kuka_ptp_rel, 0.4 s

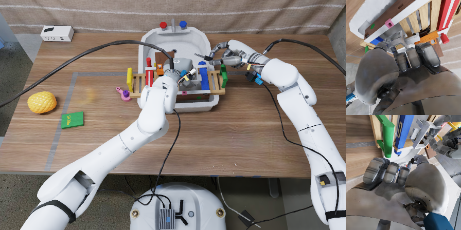R joints -20 -35 -27 -77 3 -10 29, 716 -128 201, 4 77 -64, -97 19 16, 14, tips -45 -150 231, -44 -170 231, -20 -142 134, 1 -143 131, 21 -149 123. L joints 14 19 56 -96 48 45 -37, 653 -59 153, 10 -19 -98, 99 15 7, 0, tips -57 161 213, -59 167 214, -32 149 122, -11 150 120, 9 156 112. Camera 158 9 845, 46 1 -89, -1 -100 -1

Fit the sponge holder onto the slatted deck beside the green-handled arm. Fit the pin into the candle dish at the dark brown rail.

R: GRIP(0.0)
L: PTP_REL {A1 1.88, A2 -0.16, A3 0.12, A4 0.56, A5 0.67, A6 -0.06, A7 3.84}
